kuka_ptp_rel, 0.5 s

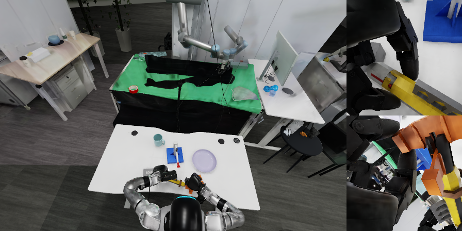R joints -15 -55 54 -18 -86 5 -9, 262 -86 88, 56 -10 -82, 22 98 3, 23, tips -9 70 130, -8 102 128, -48 45 62. L joints -53 54 -79 -14 -39 49 24, 270 97 83, -27 -29 -92, -96 19 22, 27, tips 5 -72 131, 6 -104 130, -40 -46 63. Camera -86 56 1163, 66 2 -75, 5 -100 2

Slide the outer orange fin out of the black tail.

R: PTP_REL {A1 2.17, A2 -3.85, A3 -0.99, A4 -0.25, A5 1.27, A6 0.40, A7 -3.84}
R: GRIP(0.0)
L: PTP_REL {A1 -0.02, A2 0.01, A3 0.03, A4 0.19, A5 -0.17, A6 -0.13, A7 -0.39}
L: GRIP(0.2)
